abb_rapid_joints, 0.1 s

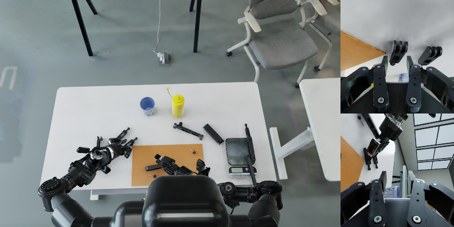R joints 29 -17 0 95 -35 -24 20, 291 61 184, 56 80 -20, 24 7 97, 41. L joints -35 34 -16 -66 -61 9 7, 413 233 26, 52 -39 -76, 60 80 0, 39. Camera 34 -2 1272, 41 1 -91, 0 -100 -1
T_ROB_R: MoveAbsJ [29.1,-16.7,0.4,95.0,-35.1,-24.4,20.3], vmax, fine, tool0;
T_ROB_R: g_MoveTo 40.6;
T_ROB_L: MoveAbsJ [-35.0,34.2,-15.8,-66.3,-61.2,8.7,7.4], vmax, fine, tool0;
T_ROB_L: g_MoveTo 38.7;

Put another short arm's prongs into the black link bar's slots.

T_ROB_R: g_MoveTo 41.5;
T_ROB_L: MoveAbsJ [-35.3,32.6,-15.4,-64.1,-60.8,8.2,8.2], vmax, fine, tool0;
T_ROB_L: g_MoveTo 8.7;
